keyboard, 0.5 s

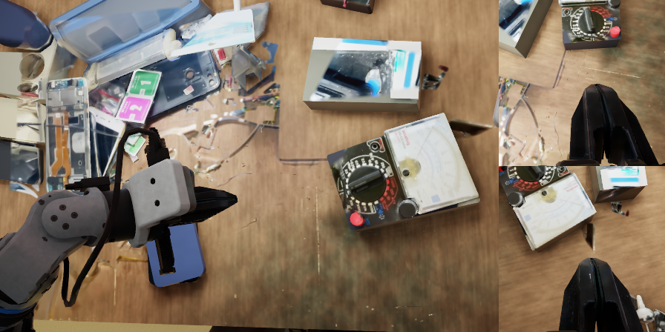R 54 592 138, -56 80 22, 26 -8 96, 0. L -233 585 80, 70 69 18, 23 1 -97, 0. Camera 712, -33 93 18, 94 33 0

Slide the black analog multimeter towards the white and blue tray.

R> a27 f62 w2 k1 q10 l3 L> d58 f64 w5 k1 e9 j2
